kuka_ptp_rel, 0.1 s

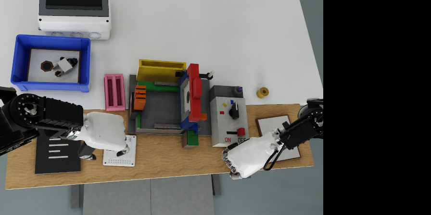R joints 71 -26 -41 75 -136 -40 30, 216 -149 16, -27 -36 -89, -78 62 -1, 35, tips -113 112 152, -125 170 165, -106 114 121, -122 112 104, -143 110 95. L joints -81 42 46 -85 107 28 -32, 239 217 97, -54 0 -84, 14 -99 -8, 48, tips 47 104 187, 50 186 197, 52 125 145, 71 129 131, 93 133 126. Camera 153 203 774, 29 -17 -94, -4 -98 17

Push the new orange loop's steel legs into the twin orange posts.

R: PTP_REL {A1 0.61, A2 -0.05, A3 0.35, A4 1.55, A5 0.86, A6 1.53, A7 -0.97}
R: GRIP(0.0)
L: GRIP(53.8)
